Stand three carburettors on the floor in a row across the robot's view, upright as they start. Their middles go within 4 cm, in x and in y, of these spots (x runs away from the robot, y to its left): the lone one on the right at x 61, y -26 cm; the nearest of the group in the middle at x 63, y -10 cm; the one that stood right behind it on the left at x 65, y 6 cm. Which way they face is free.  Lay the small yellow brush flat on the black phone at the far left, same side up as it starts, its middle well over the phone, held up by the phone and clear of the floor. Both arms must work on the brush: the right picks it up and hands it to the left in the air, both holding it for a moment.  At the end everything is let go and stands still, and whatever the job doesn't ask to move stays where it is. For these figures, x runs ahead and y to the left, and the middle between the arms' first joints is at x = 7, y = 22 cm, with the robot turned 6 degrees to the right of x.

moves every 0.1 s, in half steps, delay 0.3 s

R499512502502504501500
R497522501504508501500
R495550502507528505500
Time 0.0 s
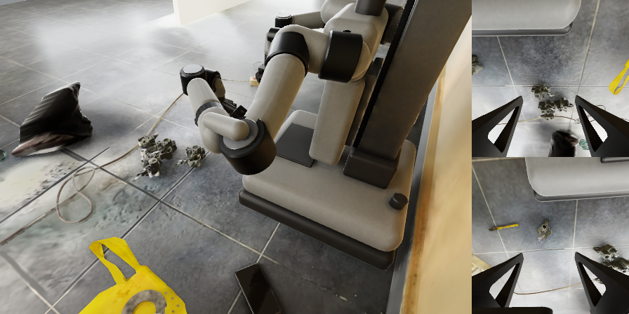C542 R534635504502600498445500417090e615570522 L484632426499600503449502414089e504576342

R491568501510542508500e516518491
R495590496514560509500e521536484
R496596499520572510500
R496600494519578511500
R497604486517578511500
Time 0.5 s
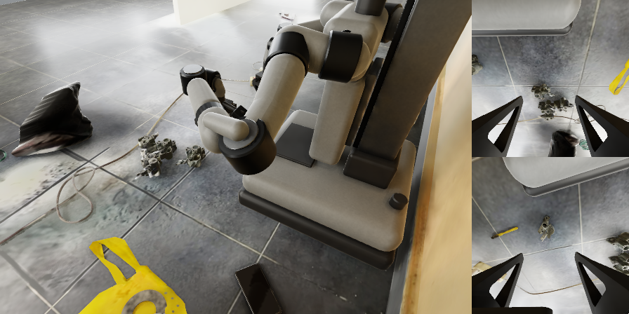C542 R532645507499600506426503433090e617576519 L484632426499600503449502414089e504576342

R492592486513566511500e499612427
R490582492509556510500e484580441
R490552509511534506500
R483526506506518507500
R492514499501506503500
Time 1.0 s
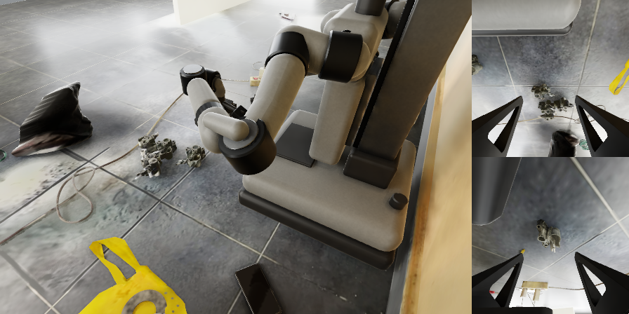C542 R532671505501597523400503491090e621600506 L484632426499600503449502414089e504576342

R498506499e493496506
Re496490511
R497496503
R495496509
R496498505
